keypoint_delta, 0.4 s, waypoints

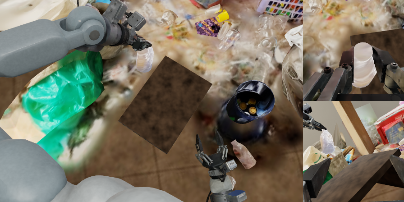R 199 969 173, -23 -17 96, 85 44 28, 88. L -14 837 459, 50 81 29, 70 -18 -69, 25. Camera 1189, 0 96 29, 100 0 0

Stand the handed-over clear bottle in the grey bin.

R511500441513573529533572483 L467507503433502585458489537
